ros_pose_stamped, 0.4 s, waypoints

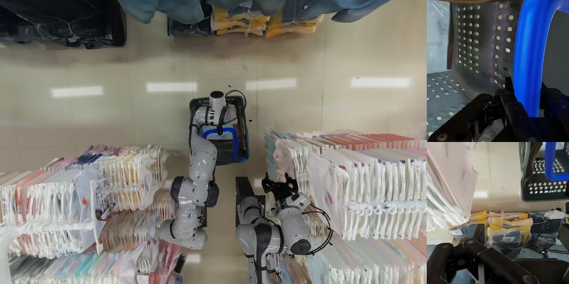R 350 -252 995, 47 2 -88, -1 100 2, 87. L 511 15 607, -63 -4 -77, -76 -15 63, 28. Camera 624 6 1901, -14 4 -99, 0 -100 -4
right_pose: {position: {x: 0.3496, y: -0.2521, z: 0.9946}, orientation: {x: -0.004, y: 0.970, z: 0.012, w: 0.242}}
right_gripper: {position: 0.0872}
left_pose: {position: {x: 0.5113, y: 0.0147, z: 0.6068}, orientation: {x: 0.717, y: -0.610, z: -0.242, w: 0.236}}
left_gripper: {position: 0.0281}

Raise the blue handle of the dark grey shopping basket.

right_gripper: {position: 0.0878}
left_pose: {position: {x: 0.5105, y: 0.0145, z: 0.6170}, orientation: {x: 0.710, y: -0.613, z: -0.251, w: 0.240}}
left_gripper: {position: 0.0000}
